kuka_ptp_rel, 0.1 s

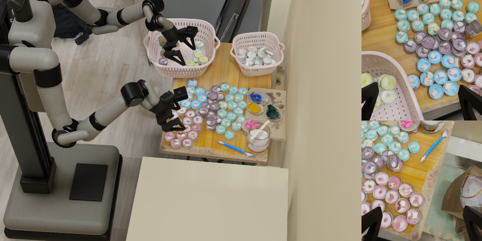R joints -10 20 4 -130 47 89 19, 563 -181 184, 65 17 -74, 26 -97 1, 89. L joints -15 18 -5 -124 48 89 19, 572 129 180, 59 -23 -77, -36 -93 0, 89. Torso joints 580. Base. Camera 654 -1462 1782, -4 62 -78, 100 7 0

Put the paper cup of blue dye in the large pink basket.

R: GRIP(89.9)
SET_base({forward 5.0, left 0.1, turn_left -0.12})
